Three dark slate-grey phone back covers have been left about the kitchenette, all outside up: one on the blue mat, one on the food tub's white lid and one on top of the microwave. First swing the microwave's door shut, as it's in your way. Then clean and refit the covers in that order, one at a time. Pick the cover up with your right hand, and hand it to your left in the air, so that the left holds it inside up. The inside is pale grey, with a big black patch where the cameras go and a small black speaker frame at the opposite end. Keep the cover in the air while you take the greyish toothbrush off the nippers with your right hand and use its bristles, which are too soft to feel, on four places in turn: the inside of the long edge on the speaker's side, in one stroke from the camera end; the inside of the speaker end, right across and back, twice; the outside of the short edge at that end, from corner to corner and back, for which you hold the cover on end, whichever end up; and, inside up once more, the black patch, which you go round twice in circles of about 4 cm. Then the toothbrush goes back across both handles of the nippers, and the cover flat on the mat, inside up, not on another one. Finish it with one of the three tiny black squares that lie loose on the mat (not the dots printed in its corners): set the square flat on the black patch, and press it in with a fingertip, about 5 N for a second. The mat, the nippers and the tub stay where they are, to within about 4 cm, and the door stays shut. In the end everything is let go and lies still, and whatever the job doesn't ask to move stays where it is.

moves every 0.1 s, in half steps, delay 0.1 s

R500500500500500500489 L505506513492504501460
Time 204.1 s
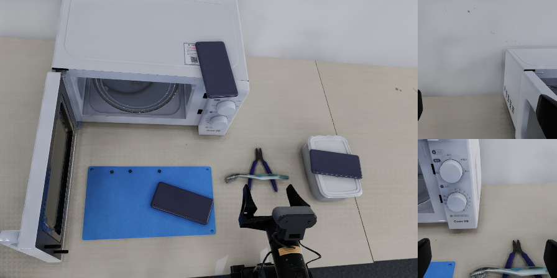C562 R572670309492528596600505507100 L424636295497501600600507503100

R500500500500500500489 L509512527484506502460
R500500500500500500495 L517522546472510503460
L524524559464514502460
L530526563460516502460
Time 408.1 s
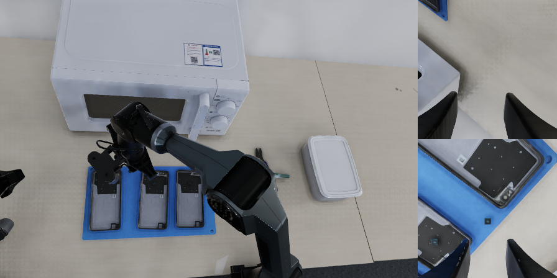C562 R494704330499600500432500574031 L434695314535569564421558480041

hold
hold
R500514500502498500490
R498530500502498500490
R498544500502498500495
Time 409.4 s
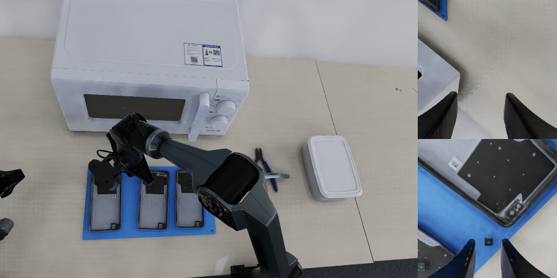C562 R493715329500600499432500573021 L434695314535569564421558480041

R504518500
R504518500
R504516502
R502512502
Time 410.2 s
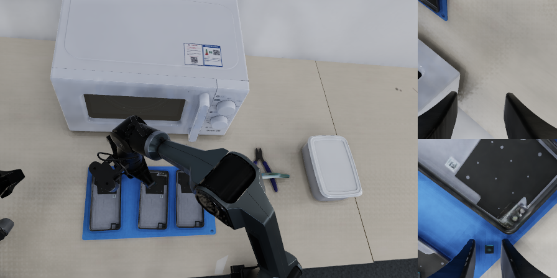C562 R493718329500600499432500573021 L434695314535569564421558480041

R504504502
R504502500
hold
hold
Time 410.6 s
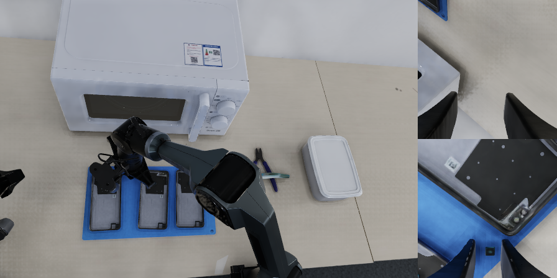C562 R494718329500600499432500573021 L434695314535569564421558480041

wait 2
R500498502500498500495
R500500502500498500495
R500500502500500500492
R500498500500500500493
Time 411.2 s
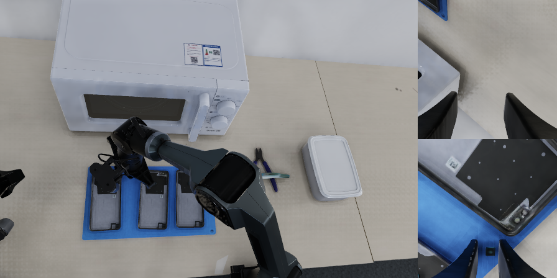C562 R494719329500600500431500573015 L434695314535569564421558480041

R500500500500500500494
R500500500500500500495
R500500500500500500495
R500500500500500500495
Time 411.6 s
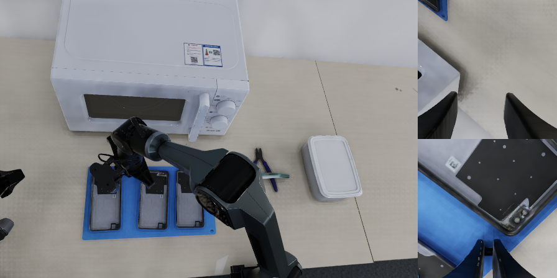C562 R494719329499600500431500573007 L434695314535569564421558480041

R500500500500500500495
R500500500500500500495
R500498500500500500506
hold
R500494500
R498490500
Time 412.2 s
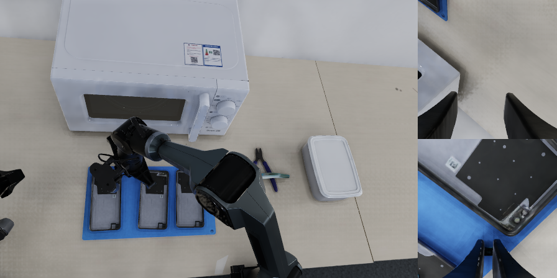C562 R494719329499600500431500573007 L434695314535569564421558480041

R490474495500506500500
R485458492500510500500
R468452481500522500500
R456454473500530502500
R464468476500526500500
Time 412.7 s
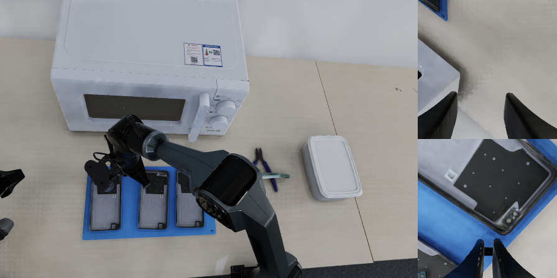C562 R491714327499600499436500577007 L434695314535569564421558480041

R468476477500524500500
R472482479500522500500
R472486479498522500500
R476490481498518500500
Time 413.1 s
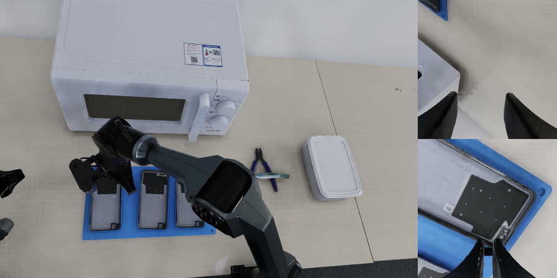C562 R485711324499600500447499585007 L434695314535569564421558480041

R483496486498514498500
R487498487498512498500
R487498487498512498500
R485496486500512500500
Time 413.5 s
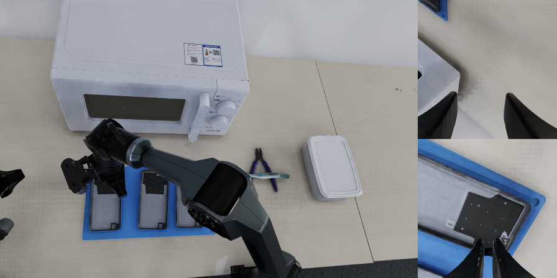C562 R482710322499600500454500589007 L434695314535569564421558480041

R485496488500512500500
R485496488500510500500
R491496493500506498500
R494498495
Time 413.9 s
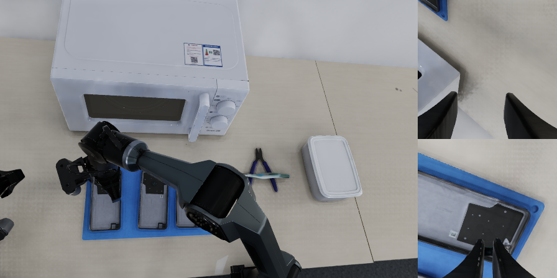C562 R480709320498600500458499591007 L434695314535569564421558480041

hold
hold
hold
hold
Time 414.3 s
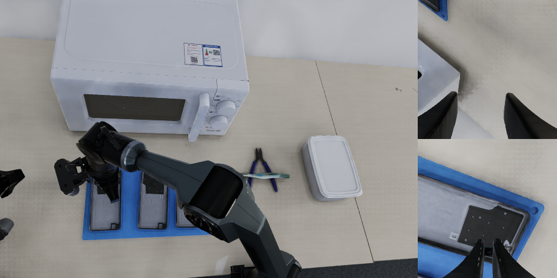C562 R480709320499600500459500591007 L434695314535569564421558480041

hold
hold
hold
hold
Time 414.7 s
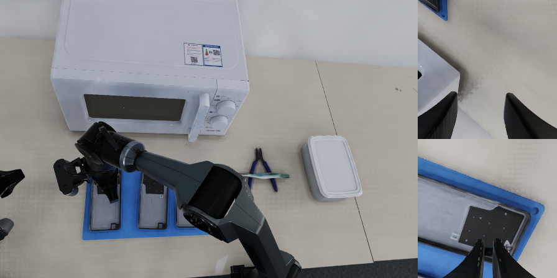C562 R479709319499600500459500591007 L434695314535569564421558480041

hold
R502514500
R502524502
R502526502
R502528502
R502526502
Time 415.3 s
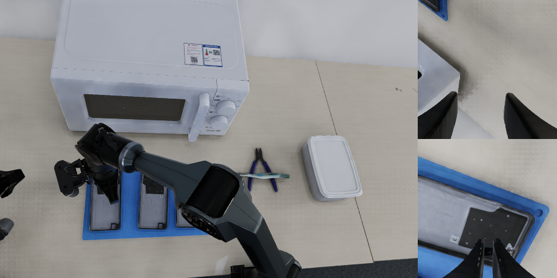C562 R480711319500600499459501591007 L434695314535569564421558480041

R502526502
R502524502
R502520502
R502520504
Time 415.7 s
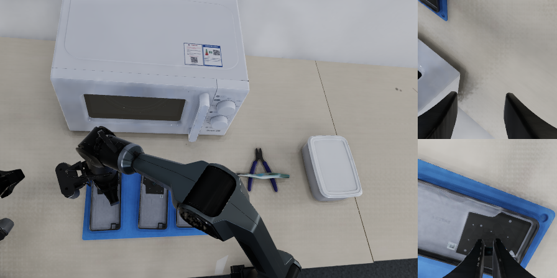C562 R480714319500600499459501591007 L434695314535569564421558480041

R504520504
R504516502
R504512502
R504508502
